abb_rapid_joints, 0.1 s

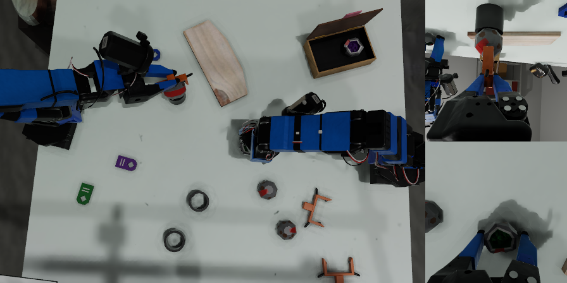R joints 2 42 -11 60 -47, -3 -69 18, -1 -2 -100, 74 67 -2, 44. L joints -31 -40 76 -9 96, 98 107 99, 35 -82 -45, 91 42 -5, 11. Camera -118 1 722, 16 2 -99, 12 -99 0
T_ROB_R: MoveAbsJ [2.1,42.3,-10.9,59.6,-46.8], vmax, fine, tool0;
T_ROB_R: g_MoveTo 43.5;
T_ROB_L: MoveAbsJ [-30.5,-39.6,75.5,-9.5,96.1], vmax, fine, tool0;
T_ROB_L: g_MoveTo 11.4;

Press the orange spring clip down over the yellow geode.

T_ROB_R: MoveAbsJ [1.9,40.9,-10.4,59.5,-46.6], vmax, fine, tool0;
T_ROB_R: g_MoveTo 46.1;
T_ROB_L: MoveAbsJ [-30.5,-35.0,76.3,-13.6,96.3], vmax, fine, tool0;
T_ROB_L: g_MoveTo 0.0;
